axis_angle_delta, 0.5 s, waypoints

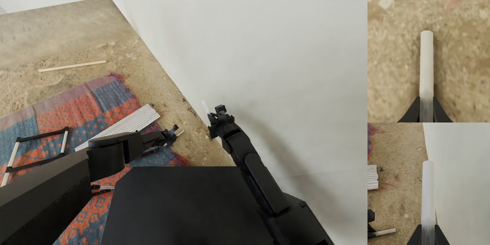R 492 -93 346, 87 32 -37, 40 -91 15, 11. L 534 82 15, 40 -49 -77, -77 -64 0, 12. Base. Camera 217 24 771, 49 0 -87, 0 -100 0

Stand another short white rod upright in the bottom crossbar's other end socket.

right position: 0.0 0.0 0.0; rotation: 0.38 0.91 0.19 0.1; gripper: 0.0
left position: -0.3 0.9 6.0; rotation: 0.25 0.33 -0.91 9.2; gripper: 0.0
base: 0.0 0.0 0.0
